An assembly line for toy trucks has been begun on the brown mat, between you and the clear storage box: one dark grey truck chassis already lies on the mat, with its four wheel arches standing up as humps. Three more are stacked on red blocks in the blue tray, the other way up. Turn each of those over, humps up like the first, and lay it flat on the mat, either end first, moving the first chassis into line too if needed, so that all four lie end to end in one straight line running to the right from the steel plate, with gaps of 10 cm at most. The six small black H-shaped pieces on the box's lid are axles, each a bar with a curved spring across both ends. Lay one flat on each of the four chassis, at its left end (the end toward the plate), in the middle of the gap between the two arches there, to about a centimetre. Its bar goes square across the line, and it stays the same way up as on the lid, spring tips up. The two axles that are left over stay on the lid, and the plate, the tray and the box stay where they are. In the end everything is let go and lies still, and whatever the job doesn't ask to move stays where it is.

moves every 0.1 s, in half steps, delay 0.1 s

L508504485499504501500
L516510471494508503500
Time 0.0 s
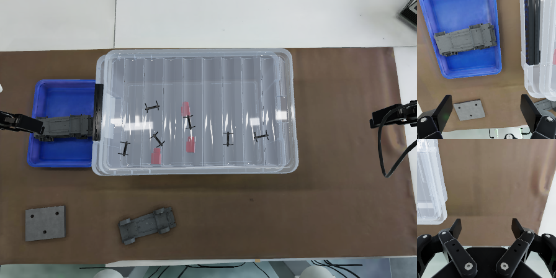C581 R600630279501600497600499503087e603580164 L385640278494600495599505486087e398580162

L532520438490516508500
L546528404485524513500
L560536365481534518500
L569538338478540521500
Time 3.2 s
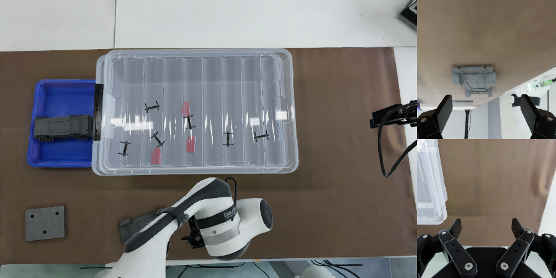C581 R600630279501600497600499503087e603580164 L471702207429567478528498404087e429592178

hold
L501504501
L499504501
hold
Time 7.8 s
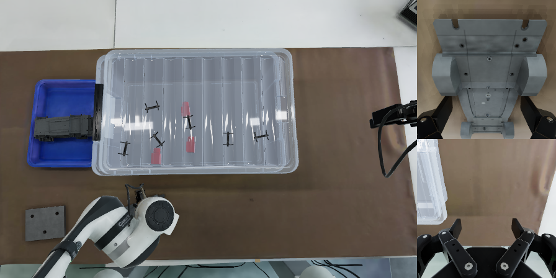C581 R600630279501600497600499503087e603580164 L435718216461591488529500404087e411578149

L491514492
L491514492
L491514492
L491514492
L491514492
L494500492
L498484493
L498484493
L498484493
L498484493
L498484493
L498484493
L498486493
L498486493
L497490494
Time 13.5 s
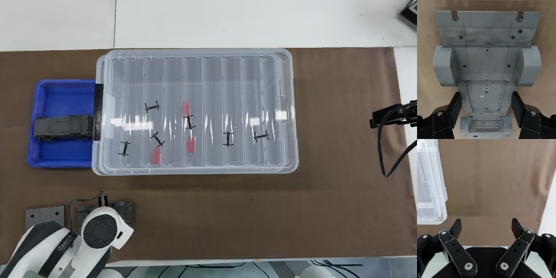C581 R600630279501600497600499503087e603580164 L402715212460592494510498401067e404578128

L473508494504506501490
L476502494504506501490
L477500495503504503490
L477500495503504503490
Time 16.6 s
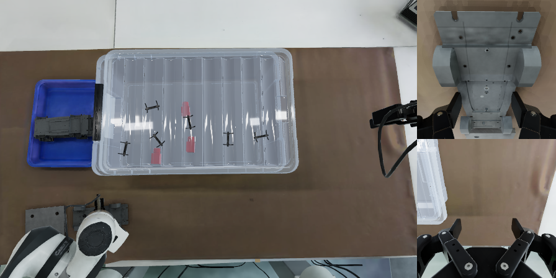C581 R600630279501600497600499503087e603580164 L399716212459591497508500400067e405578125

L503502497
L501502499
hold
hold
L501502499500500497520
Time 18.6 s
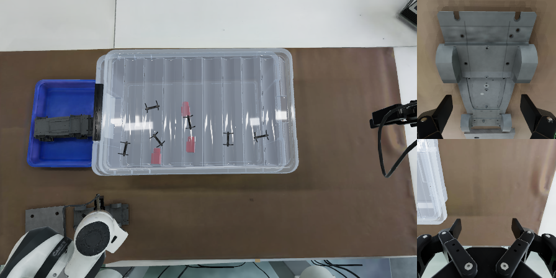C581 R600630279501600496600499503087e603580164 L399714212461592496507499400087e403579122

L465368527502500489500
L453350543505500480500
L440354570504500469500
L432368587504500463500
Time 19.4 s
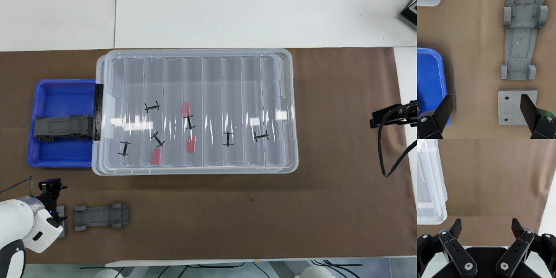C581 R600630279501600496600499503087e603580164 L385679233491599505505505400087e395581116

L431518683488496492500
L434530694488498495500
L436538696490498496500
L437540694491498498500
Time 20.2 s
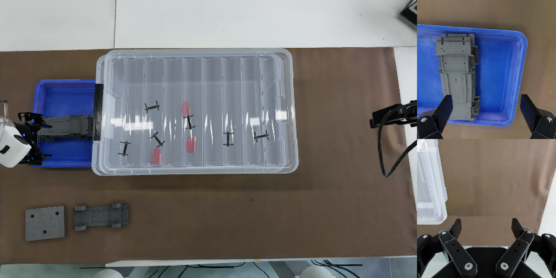C581 R600630279501600496600499503087e603580164 L371681281500600503505503400087e396581164

L459530590492498500500
L462528566492498500500
L469524540492498500500
L474522523492498500500
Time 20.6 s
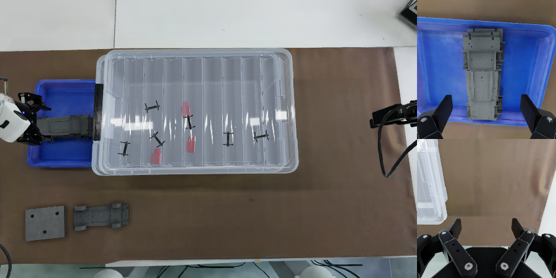C581 R600630279501600496600499503087e603580164 L369682292500600503505503400087e396585176

L478522512492498500500
L481522507493498499500
L481524507494498500500
L482526505493498502500
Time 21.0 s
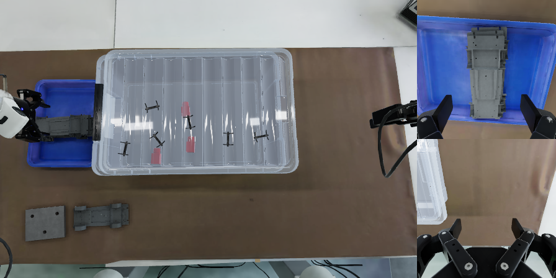C581 R600630279501600496600499503087e603580164 L368682293501600502505502400087e396586178

L483524506494498500500
L490518508
L496508507
hold
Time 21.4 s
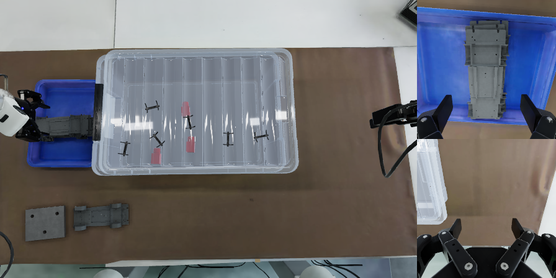C581 R600630279501600496600499503087e603580164 L365686293500600500506500400087e395588181

L503494500
L503494497
L503496494
L501496493
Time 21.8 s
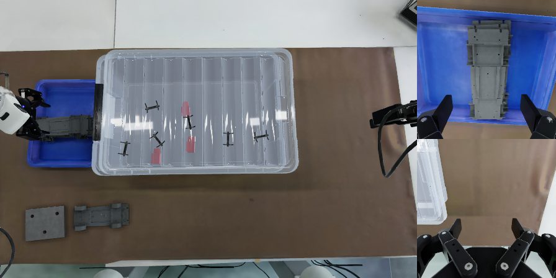C581 R600630279501600496600499503087e603580164 L366685294500600500506500400087e395588182

L501496493
L501498493
L503498494
L503498494
L503498494
L501514493
L501532493
L500562494
L499586499
L497594506
L495596509
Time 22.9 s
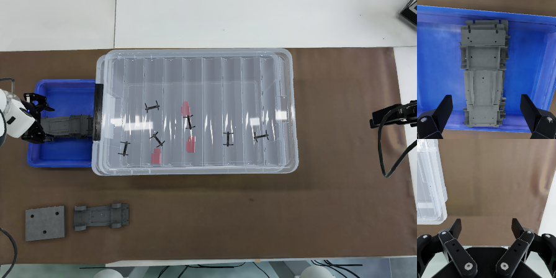C581 R600630279501600496600499503087e603580164 L366693292501600499506499400087e395589182

L494580513
L494562516
L494544516
L494532516
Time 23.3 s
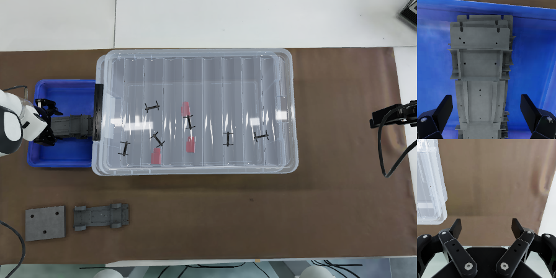C581 R600630279501600496600499503087e603580164 L366702291501600498507498400087e395590185

L494522516
L495518514
L495518514
L495518514
L494518513
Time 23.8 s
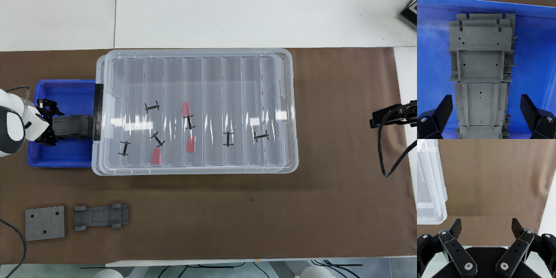C581 R600630279501600496600499503087e603580164 L366703292501600499506499400087e395591186

L495516512
L496512507
L497506506
hold
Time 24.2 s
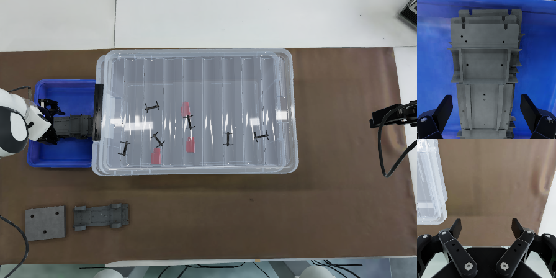C581 R600630279501600496600499503087e603580164 L366705293500600500506500400087e395592187

L500496503
L500496503
L500496503
L500496503
L500496503
L500496503
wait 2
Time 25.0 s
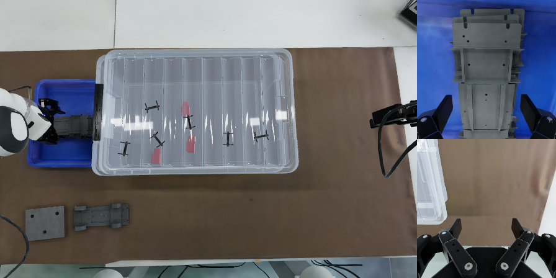C581 R600630279501600496600499503087e603580164 L366705294500600500506500400087e395592187

hold
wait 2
L500500497497502500460
L500500497497502500460
L500500497497502500460
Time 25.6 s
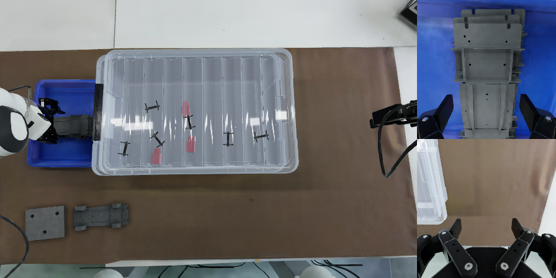C581 R600630279501600496600499503087e603580164 L366705294500600500505500400069e395592187

L500500497499500501460
L499502499500500500460
L499502499500500500460
L499502499500500500460
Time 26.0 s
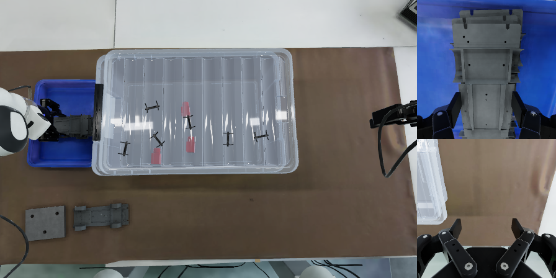C581 R600630279501600496600499503087e603580163 L366705293500600500505500400067e395592187

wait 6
R490500496504496504500 L500484500
R477502493506492508500 L500466500
R451504483516482518500 L500424500
R426504471524476527500 L501386499
R403504452532468537500 L501342496
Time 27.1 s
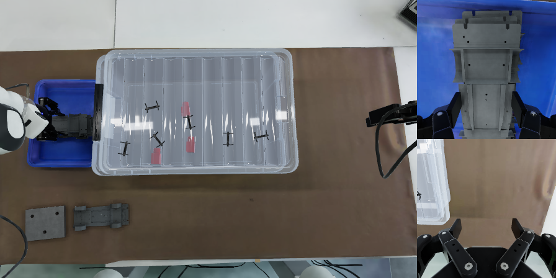C581 R595631280495600502600504509087e604579160 L366700294501600499505499400067e395591186

R389504437536462541500 L498314490
R383504429539460543500 L498300485
R382508425542458543500 L498300482
R383510426542460543500 L523316469501496493490
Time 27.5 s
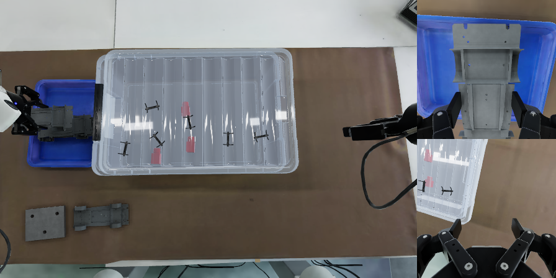C581 R578631275473595516593522531087e605578146 L367672294504600500503500400067e395587179

R386512429540460545500 L545330457501496482490
R389512432542460546500 L583368438501494463490
R389510435542460546500 L615396424503494449490
R389510437542460546500 L636428407504494439490
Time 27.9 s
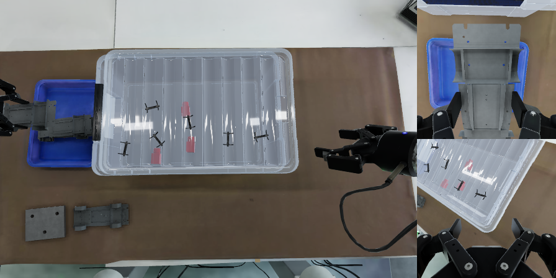C581 R559632267447581525577532555087e610578133 L377650288519598500504500400067e394583171

R389508437540460545500 L646450395505496435490
R389504437540462545500 L650464382505496432490
R391502439540462545500 L654468375505496432490
R391500442540462545500 L655468371505496432490
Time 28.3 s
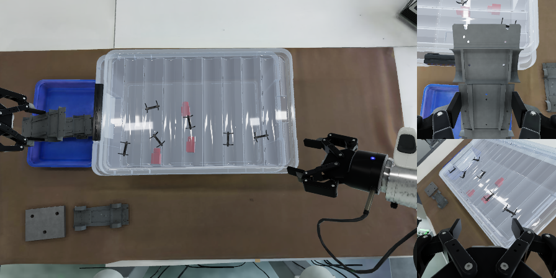C581 R541634260425561526554534577087e616579129 L399642277552585502505500400067e395579159

R392500443539462546500 L656466369505496432490
R394498444539462546500 L658468370505496432490
R394498447539462546500 L660470375507494433490
R391500450539462543500 L664472382505494435490
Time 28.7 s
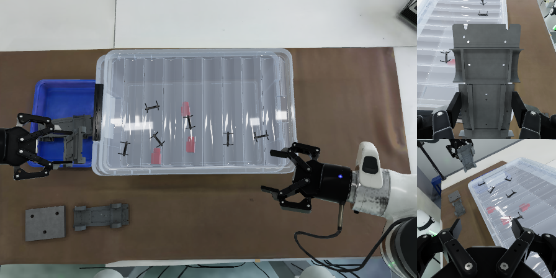C581 R524634251408536518528526592087e620580133 L423636263579561504506500400067e396577144

R387502455539460543500 L669474388505494437490
R379504461539462543500 L669476400506494440490
R369506465536462544500 L670478408506494443490
R362504477530470535500 L660482419503494449490
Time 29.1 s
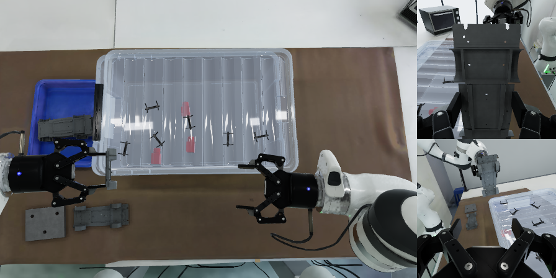C581 R504635241400509500501509600087e615578144 L452629249596526506506501400067e396577132

R355502487524478527500 L648486426502494453490
R361498498515486516500 L623488439502494462490
R370494501510492509500 L604492448501494469490
R391490504506496505500 L574494460500494479490
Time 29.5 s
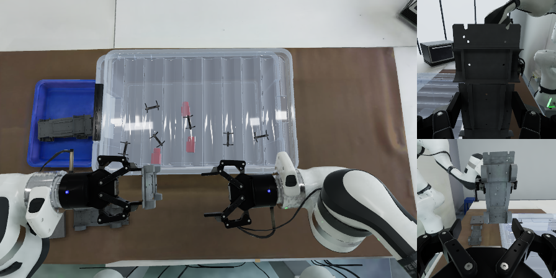C581 R486636238400502492492502600087e606578152 L471627243600507506506501400067e396578128

R410488504504500504500 L552496466499496483490
R435490509 L527498473500496492490
R450494511 L512502478498496496490
R469494513 L503504481
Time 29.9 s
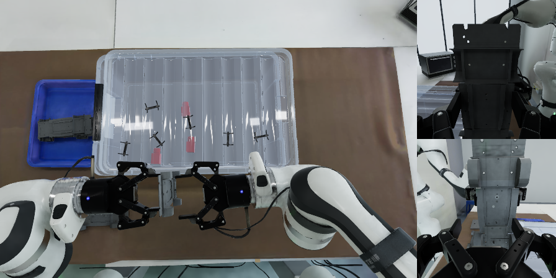C581 R475635237401501490490501599087e599578156 L477626241600500506506501400067e396578128

R481496512 L502504483
R489496512 L502504483
R491496510 L503504481
R491496510 L502504480
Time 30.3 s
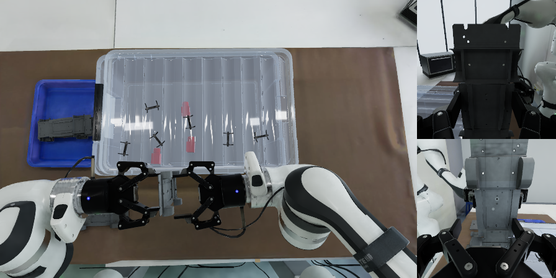C581 R474636237400501490490500600087e598579157 L477626241600500508508500400067e395578127

R489494509 L502502480
R490496508 L501498484
R490498505 L500496494
R494500503 L496496504
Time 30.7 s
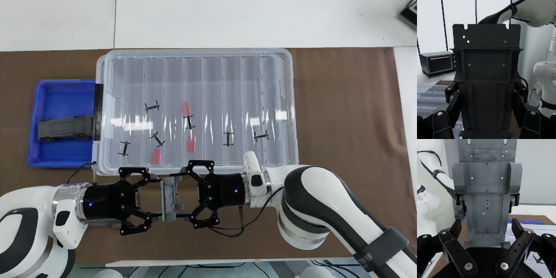C581 R473635238400500492492500600087e597579157 L478627238600500508508500400067e394578125

L495498509
L498500509
L499500507
L500500506
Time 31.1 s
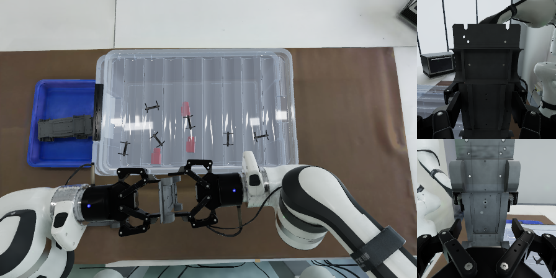C581 R472635239400500492492500600087e597579157 L477626238600500508508501400067e394578124

L500500506
L500500506
L500500506
L500500506
R503500500500500500460 L500500506
R503500500500500500460 L500500506
R503500500500500500460 L500500506
R503500500500500500460 L503500503
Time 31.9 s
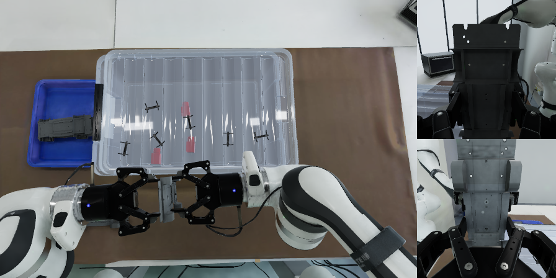C581 R472635239400500492492500600068e597579157 L477626239600500509509500400067e394578124

R503500500500500500460 L503500503
R503500500500500500460 L503500503
R503500500500500500460
hold
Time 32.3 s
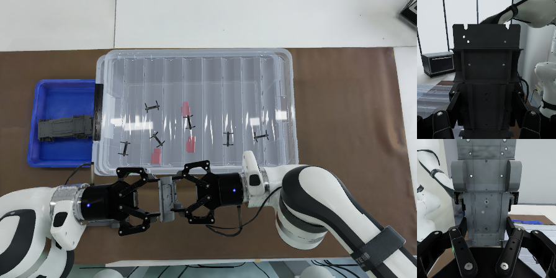C581 R472635239400500492492500600068e597579157 L477626239600500509509500400067e394578124

hold
hold
R500500497
R500500494
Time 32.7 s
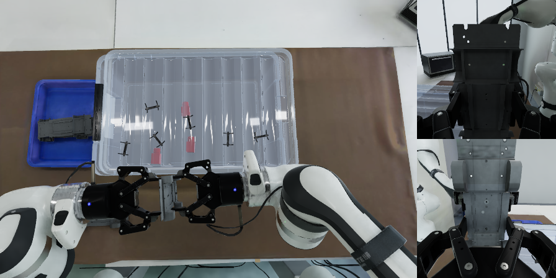C581 R473635239400500492492500600068e597579157 L477626239600500508508500400067e394578125

R500500494
R500500494
R500500494
R500500494
R500500494
R500500494
R500500494
R500500494
R500500494
R500500494
R500500494
R500500494
R500500494 L500500497500500500520
R500500494 L500500497500500500520
R498500496 L500500497500500500520
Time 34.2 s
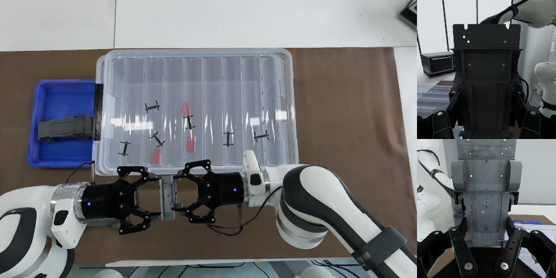C581 R473635239400500492492500600068e597579157 L478626239600500508508499400074e394578125

L500502500501498501514
R506496508 L497504503
R508494512 L497504503
R508494512 L499504501
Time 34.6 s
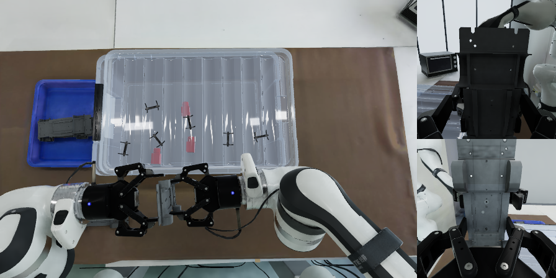C581 R472635237400500491491500600068e597579157 L478626239600499508508498400087e394578125

R508496512 L499504501
R505498510 L499504501
R500500506
hold
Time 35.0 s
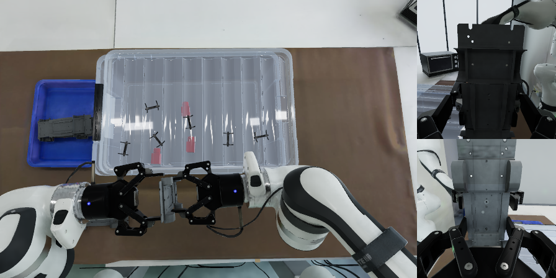C581 R473635239400500492492499600068e597579157 L477626239600500508508499400087e394578125

hold
L483502501502500504500
L465506503500500508500
R498506496500500494490 L425514511500500521500
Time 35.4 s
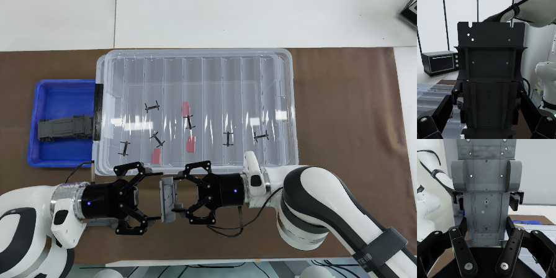C581 R473635239400500492492499600068e597579157 L475628240600503509509501400087e395578125

R501512490501500487490 L392516521497500530500
R506524478501500472490 L359520531493500540500
R508528467501500460490 L342524537491502546500
R512532454502500448490 L338534545490502550500
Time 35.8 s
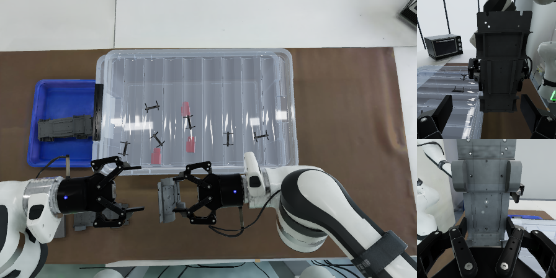C581 R474639237401512492492499600068e599578155 L457633244597523510510504401087e395578125

R516534444503502440490 L340546555488502552500
R520538440502502435490 L348564567486504555500
R521544435502502435490 L352578577483504555500
R518552438504504433490 L360590586482504556500
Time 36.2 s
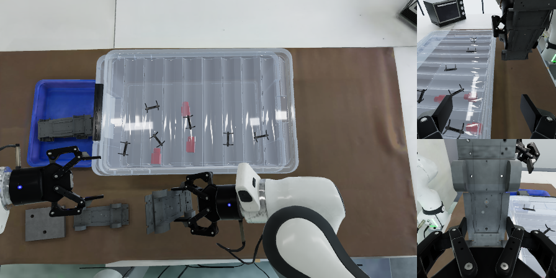C581 R476645230411545492490499600068e603577149 L432640252585551511510506401087e396578130

R516562444504504433490 L363598592483504557500
R507574450504504433490 L365602599484502559500
R501584457504504433490 L365606601485500562500
R487598469504504433490 L368606601485500562500
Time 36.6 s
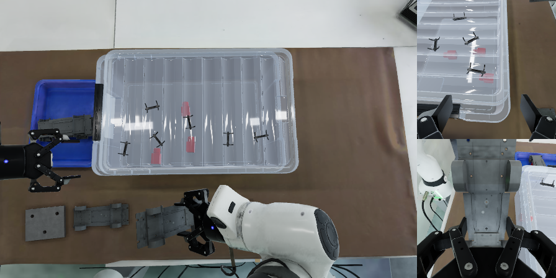C581 R478654221433574494490499600068e603577146 L411654264565575508507505400087e396577144

R473610479504504433490 L368606601485500562500
R447630490501504431490 L366606600487498561500
R428646499499504429490 L366608600487498561500
R414660508500504432490 L372604594487496559500
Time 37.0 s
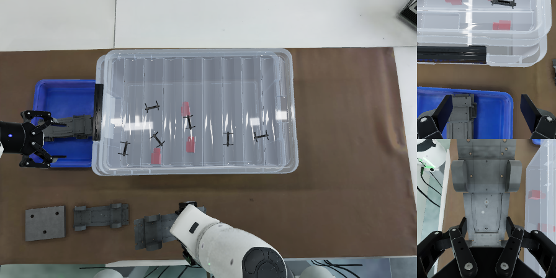C581 R475669215463593500491497600068e592579150 L391669277536593505504504400087e395580160

R407670513498504436490 L378598590487496556500
R417668514497502446490 L395586577490496547500
R428662511498502458490 L410576567492496541500
R448644510497502470490 L432558551493496531500
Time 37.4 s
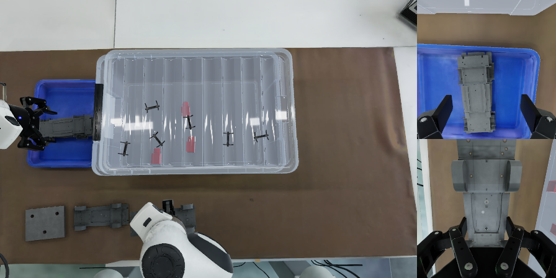C581 R465693215491600501491498600068e572587163 L374681289511599503503502400087e395584173

R466626507499502480490 L449544538493496523500
R483602506499502486490 L470528524494494516500
R492582506500504492490 L482518514493494510500
R492562506 L488514508495494506500
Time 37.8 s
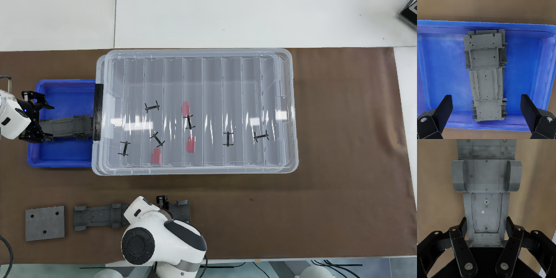C581 R461710216499600499491501600068e561595170 L369685293503600502503502400087e395587179

R493550505 L492514503495494506500
R493538505 L493514502495494506500
R493532505 L493516502495494506500
R494526503 L494514503494496503500
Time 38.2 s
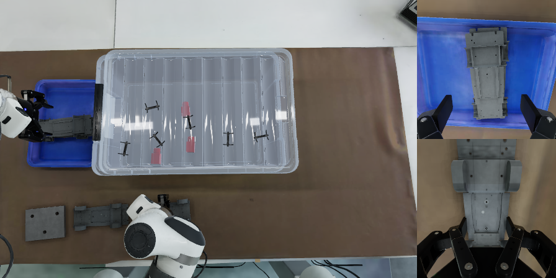C581 R461714216499600499491501600068e559596171 L368685293501600501504501400087e395587180

R494522503 L496510502
R494520503 L494506500
R494520503 L497500497
R494520503 L500496494
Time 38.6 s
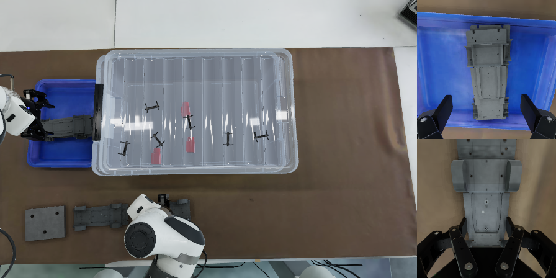C581 R461715216499600499492501600068e559597171 L368687294500600500505500400087e395588181

R494518503 L503496494
R493512502 L503496494
R496506502 L501498496
L501498496
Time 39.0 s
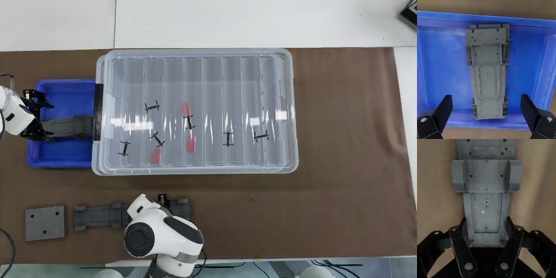C581 R460717216500600500492500600068e557598172 L368687294500600499505499400087e395588181

L501498496
R501496501 L501498496
R503496500 L501498496
R504498498 L501498496
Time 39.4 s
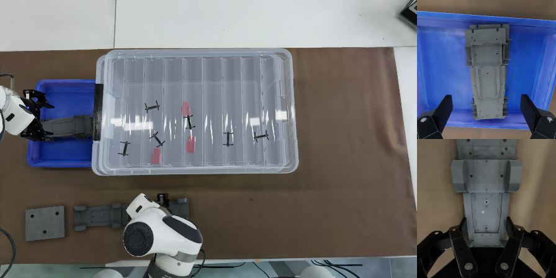C581 R460717216500600500492500600068e557598172 L368687294500600499505499400087e395588181

R504498498 L501498496
R504498498 L501498496
R504498498 L501498496
R504498498 L501498496
R504498498 L501498496
R504498498
R504498498
R504498498
R504498498
R504498498
R504498498
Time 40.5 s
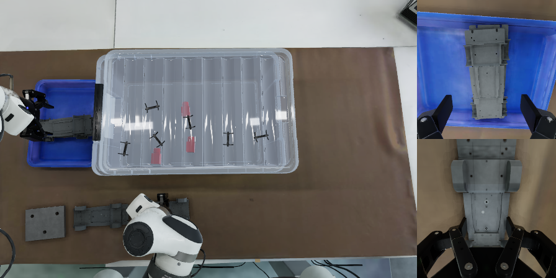C581 R460717216500600500492500600068e557598172 L368687293500600499505499400087e395588181

R504498498
R504498498
R504498498
hold
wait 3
